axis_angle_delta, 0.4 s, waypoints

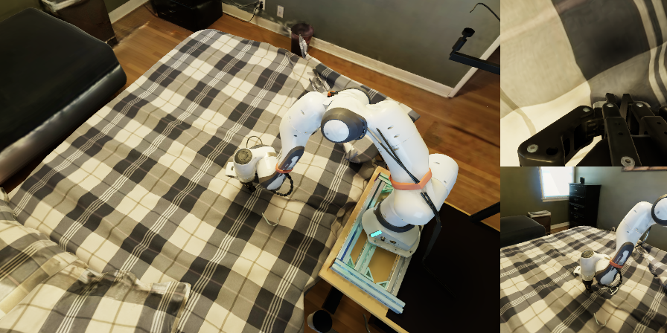R 577 116 14, 3 -13 -99, -93 37 -7, 10. Camera 228 586 1203, 29 -41 -86, -81 -58 0

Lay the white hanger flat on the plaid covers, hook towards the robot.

position: -0.4 -0.9 -0.9; rotation: 0.96 0.15 0.23 0.3; gripper: 1.1
